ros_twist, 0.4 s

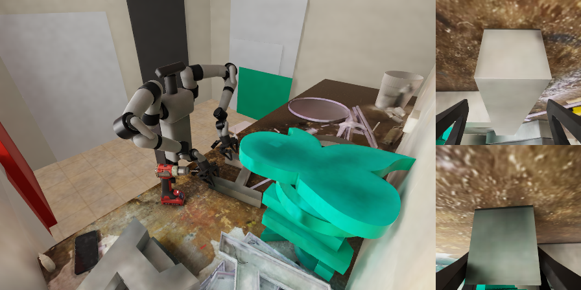R 334 -104 30, 60 4 -80, -5 100 1, 49. L 310 113 59, 47 7 -88, -14 99 0, 77. Camera 793 -752 804, -47 68 -56, 83 56 0

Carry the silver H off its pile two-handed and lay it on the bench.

right_twist: {linear: {x: 0.000, y: 0.000, z: 0.000}, angular: {x: 0.00, y: 0.00, z: 0.00}}
right_gripper: {position: 0.006}
left_twist: {linear: {x: 0.024, y: 0.074, z: 0.050}, angular: {x: -0.31, y: 0.19, z: 0.51}}
left_gripper: {position: 0.078}
